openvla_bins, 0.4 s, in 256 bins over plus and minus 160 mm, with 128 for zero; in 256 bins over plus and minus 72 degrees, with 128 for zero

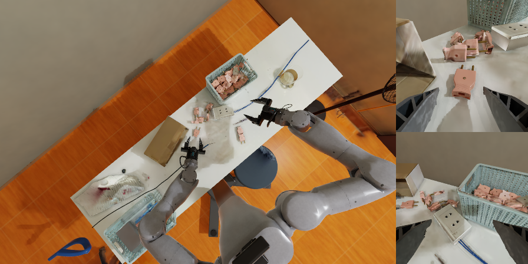R 263 -124 939, -73 -34 59, 47 -88 7, 78. L -19 40 1106, 10 -83 55, 99 13 1, 56. Camera 1129, 1 -6 -100

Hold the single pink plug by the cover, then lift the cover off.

128 128 128 128 128 128 255 129 123 132 128 128 129 128
